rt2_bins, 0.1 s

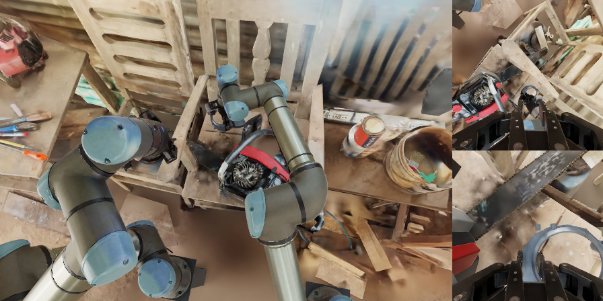R 647 186 129, -12 7 -99, 86 51 -7, 25. L 360 257 568, 47 7 -88, 68 60 42, 28. Camera 73 -1 1198, 39 14 -91, 18 -98 -8

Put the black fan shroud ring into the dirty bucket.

0 128 122 146 129 126 128 254 128 128 128 128 128 128 174
